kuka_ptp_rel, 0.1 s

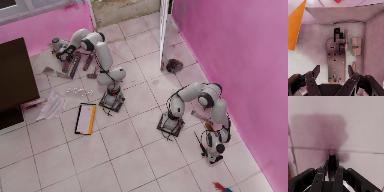R joints -68 27 -45 -140 39 143 -16, -195 -676 21, 11 13 -99, -76 65 0, 25. L joints 47 36 34 -111 -31 139 89, 117 915 70, 2 3 -100, 17 -99 -2, 79. Camera -909 -379 2214, 41 17 -90, 39 -92 1

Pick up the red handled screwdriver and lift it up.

R: PTP_REL {A1 0.56, A2 -0.73, A3 -0.95, A4 -0.26, A5 -0.89, A6 -0.33, A7 0.35}
R: GRIP(0.1)
L: PTP_REL {A1 -0.54, A2 -1.37, A3 0.79, A4 -0.20, A5 1.10, A6 -1.06, A7 -0.65}
L: GRIP(79.5)
